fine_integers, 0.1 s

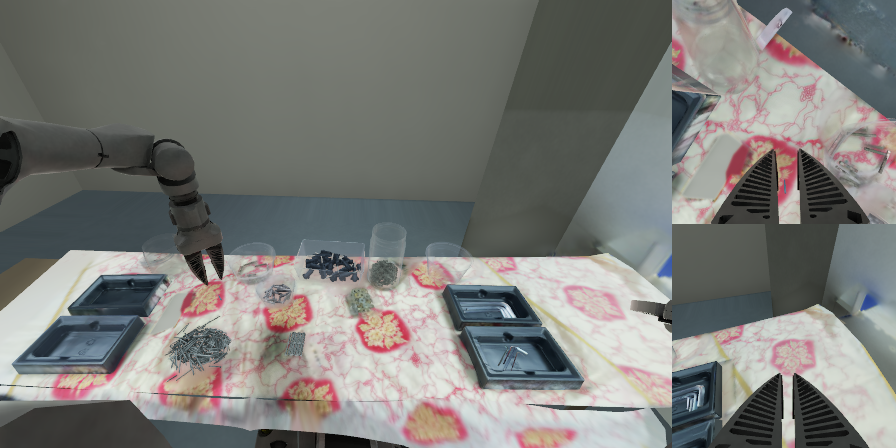R 112 -572 137, 71 -28 -65, -37 -93 0, 12. L 315 358 32, 1 0 -100, 58 -81 1, 28. Base. Camera -233 26 557, 84 -1 -54, -1 -100 0
11170,-57238,13693,26641,-5173,12370,1249,31545,35789,3219,29841,9588,134,2844,0,0,0

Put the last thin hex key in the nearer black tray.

11185,-57229,13665,26662,-5171,12345,1298,31629,35379,2556,29737,9920,126,2928,-1,7,0
